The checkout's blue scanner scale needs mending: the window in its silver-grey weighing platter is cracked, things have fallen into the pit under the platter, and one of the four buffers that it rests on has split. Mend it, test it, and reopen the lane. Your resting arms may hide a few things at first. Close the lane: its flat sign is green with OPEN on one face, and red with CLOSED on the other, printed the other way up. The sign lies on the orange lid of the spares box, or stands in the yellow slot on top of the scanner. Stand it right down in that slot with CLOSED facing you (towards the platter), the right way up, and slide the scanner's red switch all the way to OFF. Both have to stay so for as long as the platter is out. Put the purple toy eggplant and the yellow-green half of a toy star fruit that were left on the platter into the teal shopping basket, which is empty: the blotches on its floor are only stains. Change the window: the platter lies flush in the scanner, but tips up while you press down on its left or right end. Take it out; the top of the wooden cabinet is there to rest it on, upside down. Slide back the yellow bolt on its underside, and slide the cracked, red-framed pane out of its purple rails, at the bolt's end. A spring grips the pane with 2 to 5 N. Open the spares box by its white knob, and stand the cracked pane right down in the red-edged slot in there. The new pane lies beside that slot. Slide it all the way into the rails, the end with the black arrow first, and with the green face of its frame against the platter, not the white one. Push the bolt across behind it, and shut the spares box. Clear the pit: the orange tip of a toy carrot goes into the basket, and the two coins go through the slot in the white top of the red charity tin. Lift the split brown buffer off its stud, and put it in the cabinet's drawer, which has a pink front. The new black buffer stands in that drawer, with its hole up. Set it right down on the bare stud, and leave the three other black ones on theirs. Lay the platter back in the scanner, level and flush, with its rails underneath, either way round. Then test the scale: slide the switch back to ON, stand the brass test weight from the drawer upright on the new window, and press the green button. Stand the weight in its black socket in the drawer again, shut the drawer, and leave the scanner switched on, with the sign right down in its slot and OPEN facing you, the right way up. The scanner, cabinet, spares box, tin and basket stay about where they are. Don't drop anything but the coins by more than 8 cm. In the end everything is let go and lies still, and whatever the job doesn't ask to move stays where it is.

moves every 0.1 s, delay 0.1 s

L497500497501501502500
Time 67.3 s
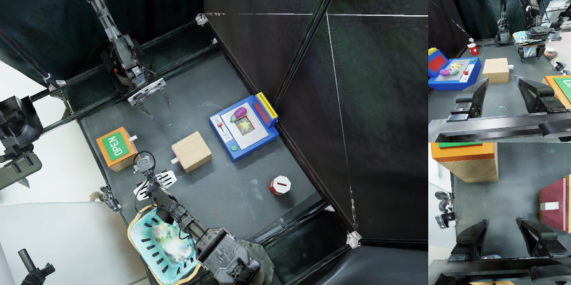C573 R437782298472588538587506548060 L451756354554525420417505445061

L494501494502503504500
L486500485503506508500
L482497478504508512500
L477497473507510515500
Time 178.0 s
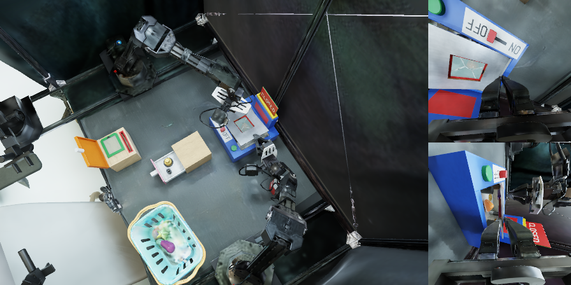C573 R538774341454531583485405527004 L514775374497600500415497552000

R501495500505501503498 L489473526499499497500
R502491500508501505498 L483477530500499497500
R502493500507501506497 L486478526500499496500
R502487500510501509497 L488482518499495493500
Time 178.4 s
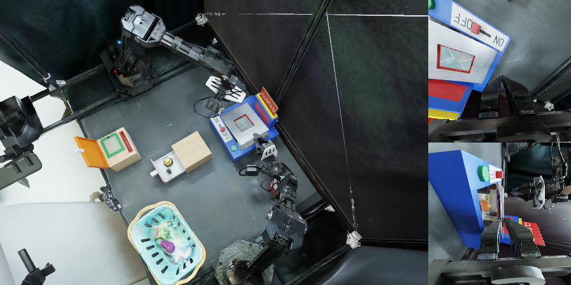C573 R538772342453524585487403520004 L509770381498600500414498550000

R502482500513502510497 L488486512499490490500
R500476499513504510497 L488488505498486487500
R499478496510506508497 L489490499497485485500
R494481492503510501497 L489492493496485485500
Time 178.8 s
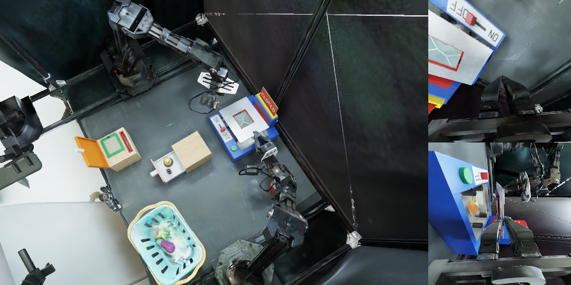C573 R536765342452507588496400506005 L504768384509600498406509534000

R489480489499514495497 L490493492494485485500
R482480485495516491497 L491493493493485486500
R479483482492517490497 L492493494492485486500
R478483481490516490497 L492493494491487487500
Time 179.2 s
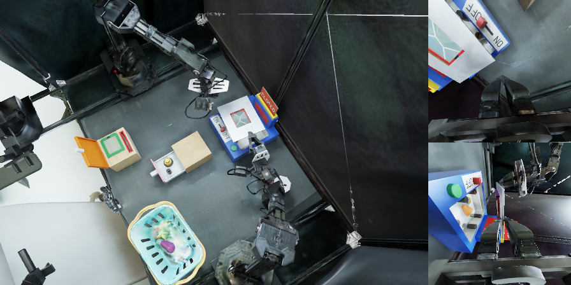C573 R528758338468514594487401510004 L499768380525597494404525512000

R477483480489515492497 L492493493490488488500
R484489484491511495497 L495494495493492491500
R484490484490509498497 L495494495493492491500
R483488483489508499497 L494495495491491491500
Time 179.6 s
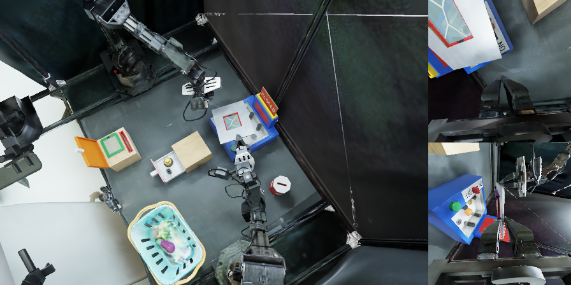C573 R519751333481527595479405523004 L496768378535593488406535494000

R484490485489506499497 L496494495492492492500
R479489485488503500497 L496494495491493493500
R478484486487502501497 L495495494490491492500
R482483489489501501497 L495495494490493493500
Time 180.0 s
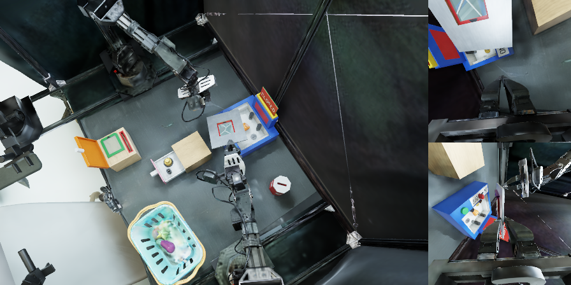C573 R512748327485539591479409536004 L494768377543589483410539480000

R478482489488499501497 L495495494490494493530
R477481488486499500497 L494496494488492494530
R480482490488499500497 L495496495490493495519
R477482489487499502497 L495496494488493495500
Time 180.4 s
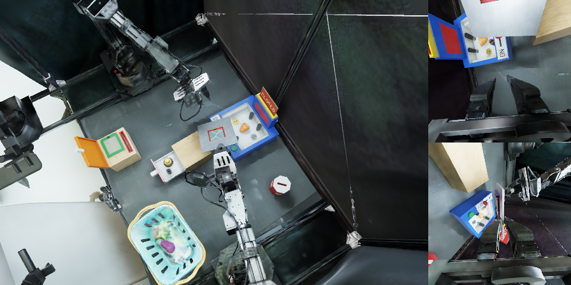C573 R501742320483554582477417550004 L490768374550583476416540462029

R477481489484500505497 L493496494486491494500
R482484492486500505497 L492496492483490495500
R487487495490499504497 L491496491482491495500
R496493500493508511497 L491496491481491496500
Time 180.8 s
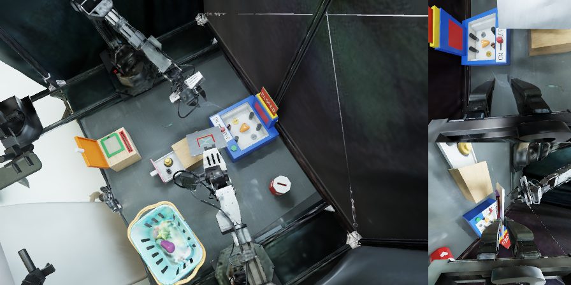C573 R494738316479565573479424562004 L487768373556576468423534446029

R500496503492518519497 L491497492481492497500
R502497504490530531497 L491497491482492498500
R502498505488537538497 L491497491481492500500
R503499506486540541497 L490498491481493500500
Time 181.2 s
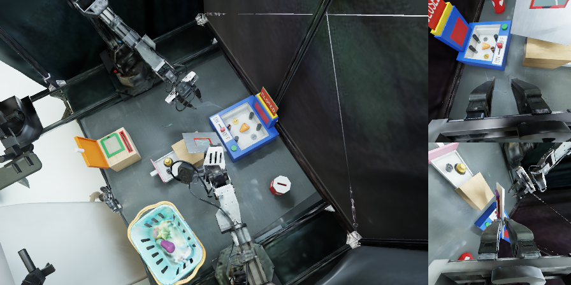C573 R493736315478567571526434571004 L483768369562566458433517428029

R503498506486541542497 L490497492481493501500
R504499506486541543497 L491497492480493502500
R505500507486542543497 L490498491480494502500
R506499508486542542497 L490498491481495503500
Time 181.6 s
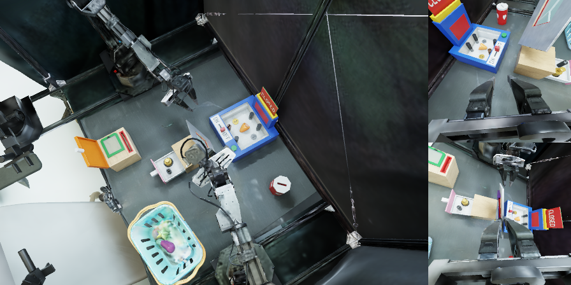C573 R491735315477567570584477550004 L479767367565556449442494419029

R506500508486542542497 L490498491482496503500
R507500508486542542497 L490498492482496503500
R507500508486542542497 L489498492481496504500
R507500507486542542497 L489499492481496506500
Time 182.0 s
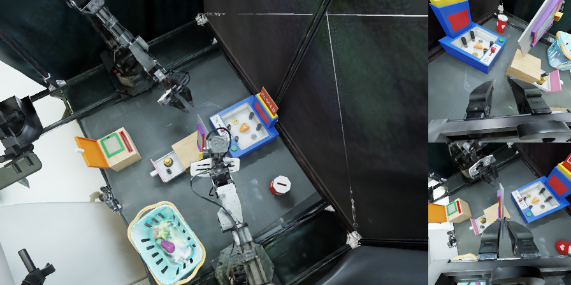C573 R491734316476567570594533500004 L475767365566547441450470419029

R507501506486541541498 L489499492481497507500
R507501506486541541498 L489500492482497507500
R508503505485541541497 L489501493483498507500
R508504505488535534498 L489501493483498509500
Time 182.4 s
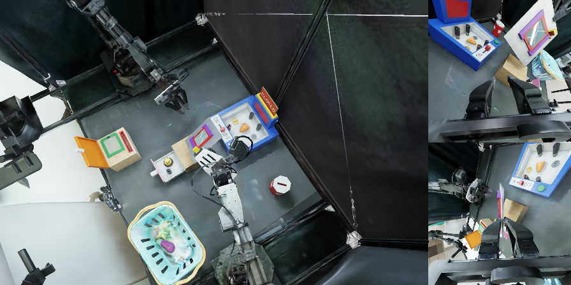C573 R491733317475567570550571450004 L471766362565538434459445427029

R509504504490528527498 L489501493483498509500
R508505504498516514498 L489502493484498510500
R507507504503507504498 L490502494484499511500
R504514502511501499498 L490502493484499512500
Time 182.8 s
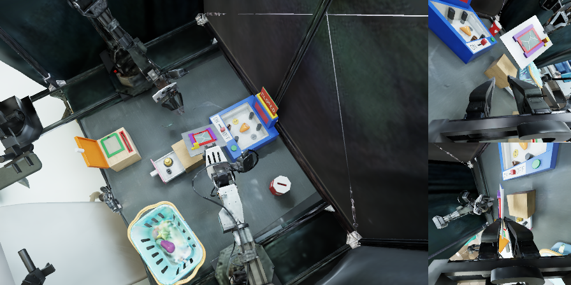C573 R492734318476565572518576437004 L467765359562532428471424442029

R501519501516498498498 L490502494485499511500
R498523500519495500498 L490502495485499512500
R497525499520494501498 L490502494485500513500
R498525499519494502498 L490502495485500513500
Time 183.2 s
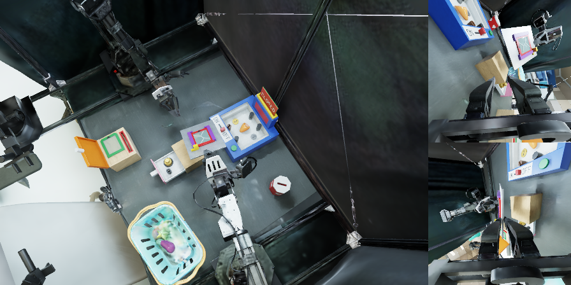C573 R490740317472548583519588456004 L463765357558526423487410459029

R497528500518494502498 L490502496486500513500
R497531499516492502498 L491502496487500513500
R499531499514492503498 L491502496487500514500
R500531499512492506498 L493502497491501510500
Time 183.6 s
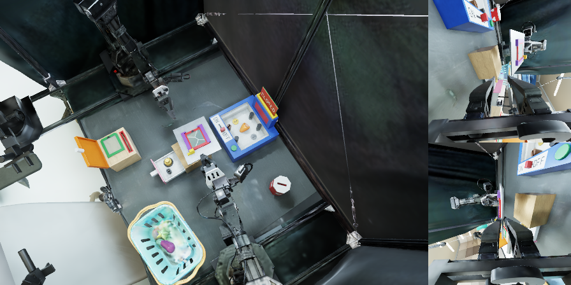C573 R487747315461528588517596477004 L460765355554522419505403477029

R499532498510491508498 L496503499494501507500
R499533497509491510498 L498503500498500502500
R500534497508492511498 L500502501
R501537497508496510498 L499502501
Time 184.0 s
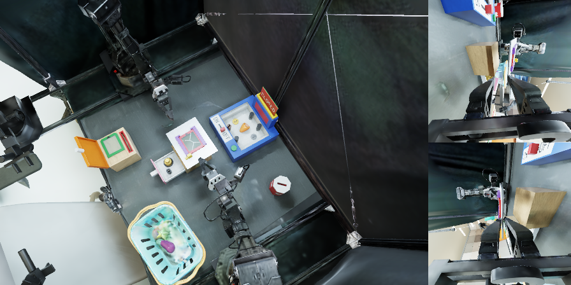C573 R485755314449513585508599490004 L459765355553520418511402483029

R501539496508499507498 L498503500
R504528497505501503498 L498502499
R504525498502501501498 L500506497
R504524499501501500498 L502509495
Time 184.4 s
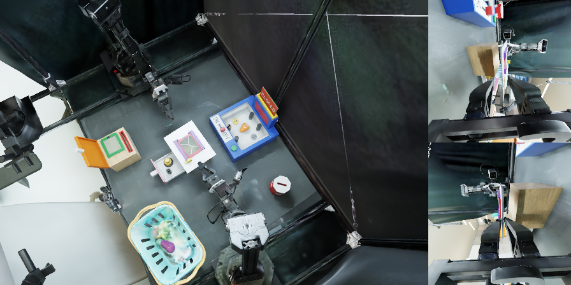C573 R484766313446501584499600498004 L459766355553521418510402482029

R504519500 L502506495
R504514500 L504506493
R503511501 L507506492
R504510501 L507506491
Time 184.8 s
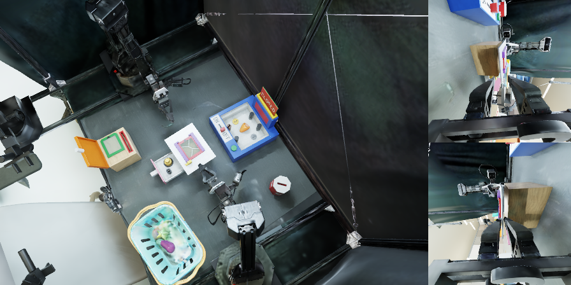C573 R484771313446500584498600499004 L459770354553522418511402481029

R504509501 L507505492
R504508501 L505504493
R504508501 L505503494
R505507501 L505503494
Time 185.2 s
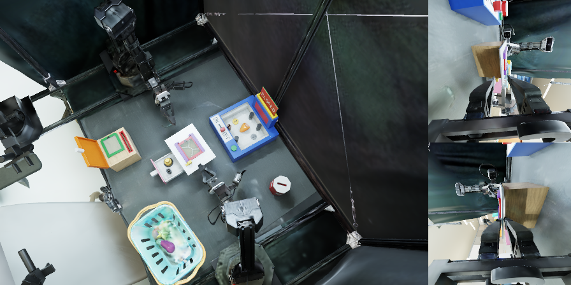C573 R484772313446500584498600499004 L461772352553522418511402481029

R505506501 L506504494
R504506501 L505502495
R505506501 L504500496
R505505500 L503498497
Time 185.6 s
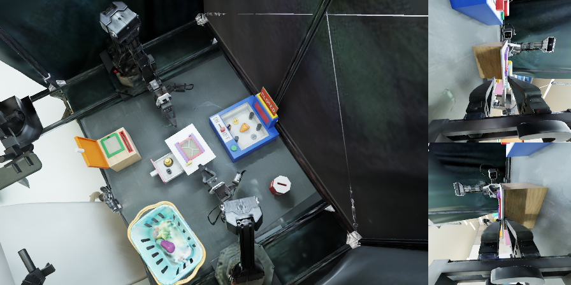C573 R484773313446500584498600499004 L461774351553522418511402481029

R504504500 L502497497
R504504500 L503497498
R504503500 L502497497
R504503500 L502498498
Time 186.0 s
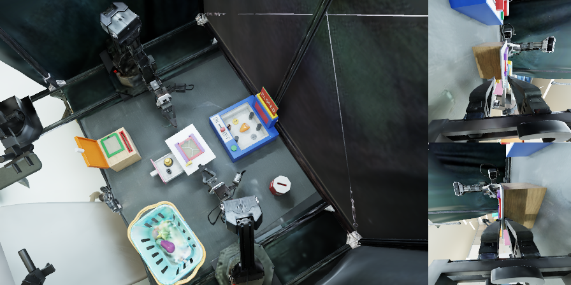C573 R484774313446500584499600499004 L462774350553521418511402482029

R504502500
R503502501
R502502501
R502502500
R502502500
R502502501
R502502500
hold
hold
R502501501
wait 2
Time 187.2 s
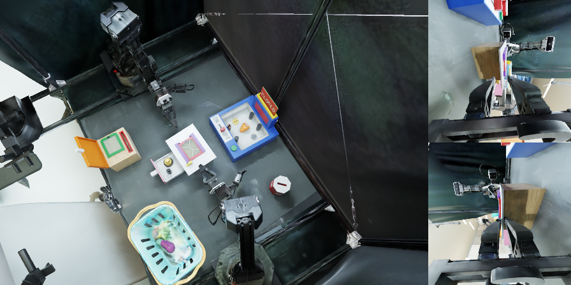C573 R485774313446500584499600500004 L462773350553521418510402482029

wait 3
R500501500500500500524
R501501500500500500524
R499499500501500500517
R494497498
R493497497
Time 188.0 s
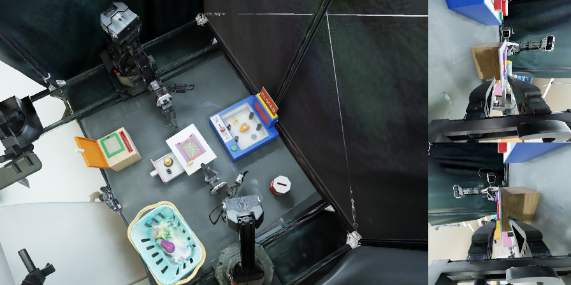C573 R486775314448501586499600498025 L462773350553521418510402482029

R494498497
R495498498
R499499497
R502499495
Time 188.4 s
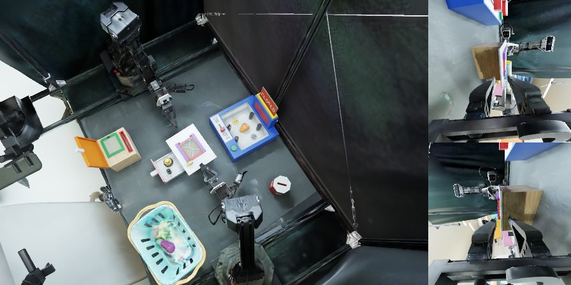C573 R485774313447500585499600499025 L462773350553521418510402482029

R507498488496499497500
R511498484492500495500
R515494483489501491500
R515492483487501488500
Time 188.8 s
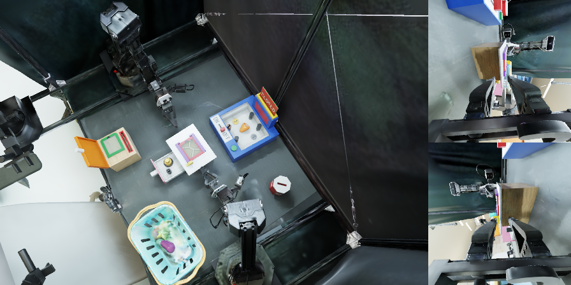C573 R487774309446508584504600493025 L462773350553521418510402482029

R511491488491500484500 L501500498497500499500
R508492492496500482500 L502502496495499497500
R505492496501499480500 L504504490491498494500
R503492498503499479500 L506504485487497492500
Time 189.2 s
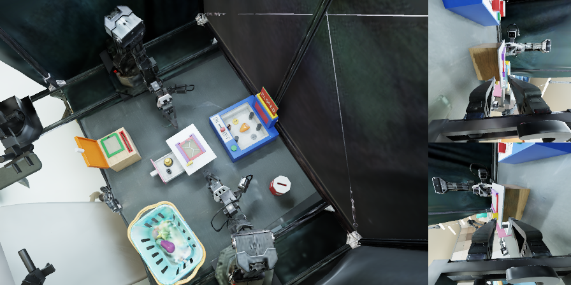C573 R490771305450527582526595485025 L463773349555514417506401488029

R500491499504498478500 L507504484488497493500
R500491500504497479500 L508502485492498494500
R500491502503497479500 L507502489496498497500
R499489505503497479500 L506502492
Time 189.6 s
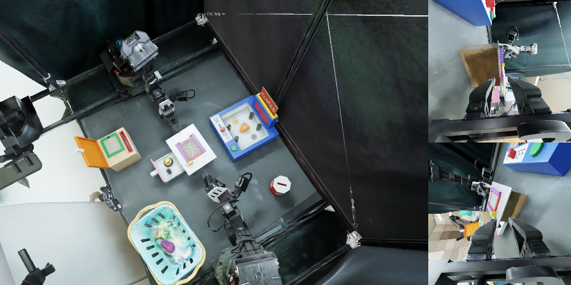C573 R490770304456537582552585490025 L466774343557500418499400500029

R497487507503496479500 L503503497
R496486508502495480500 L501503499
R497486508501495480500 L499503500
R496485509500494480500 L499503500
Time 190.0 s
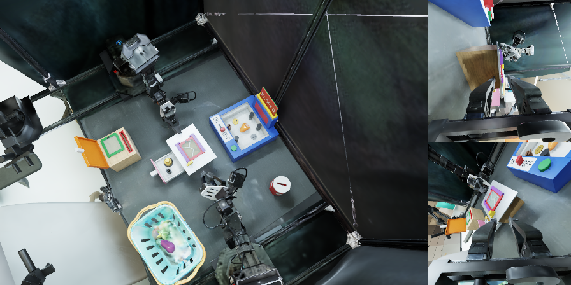C573 R489767305462547580573568495025 L467774342558499418498400500029

R495486509499493480475 L499502500501500502471
R495485510498493481475 L499502501501500502471
R494485510498492481487 L499500501500500501484
R494486510497492481500
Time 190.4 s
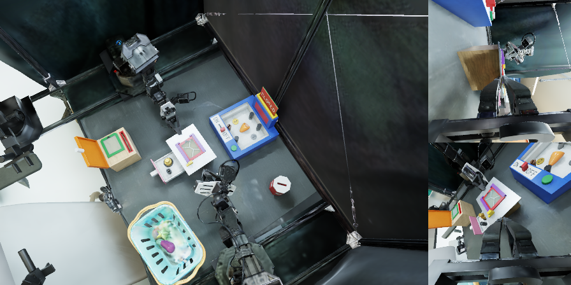C573 R487765306468559574588547501000 L467774342558500418499400499004

R494486510496491481500
R494485511495491481500
R493487510493492484500
R493489510492492485500
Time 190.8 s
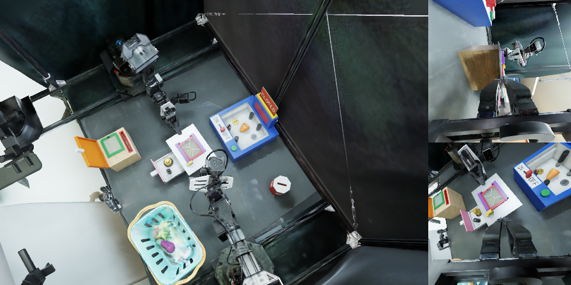C573 R486763308475569568596526509000 L467774342558500418499400500004

R492490510490491485500
R492489511490491485500
R492490511489491486500
R492491511488491487500
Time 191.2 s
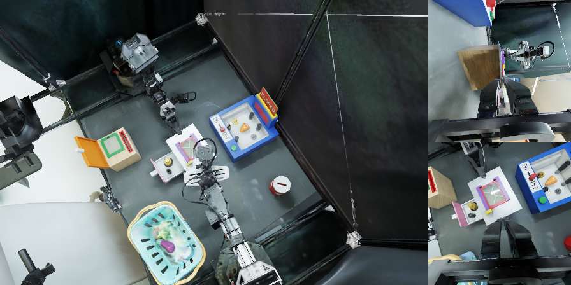C573 R484762310484583554598505520000 L466774342558500418499400500004

R492492512487490489500
R491493511486490490500
R492495510485490491500
R493496509485490491500
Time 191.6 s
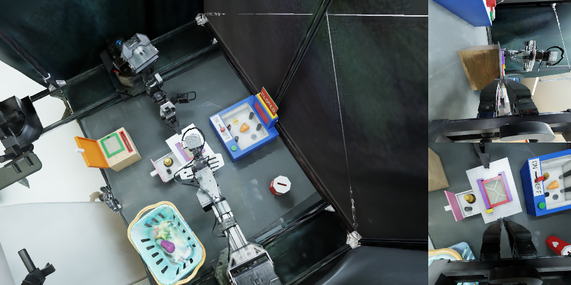C573 R483762312490592538594496533000 L466774342558500418499400500004

R494497508484489493500
R495499507484489494500
R497500507484490496500
R499500506484491496500
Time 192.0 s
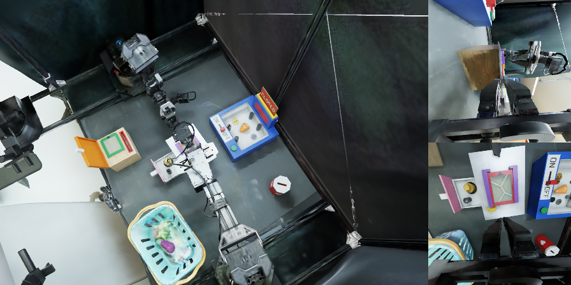C573 R481764313496599514586496550000 L466774342558500418499400500004

R500497506489494498500
R500495505493497499500
R500494506497500500500
R500493506
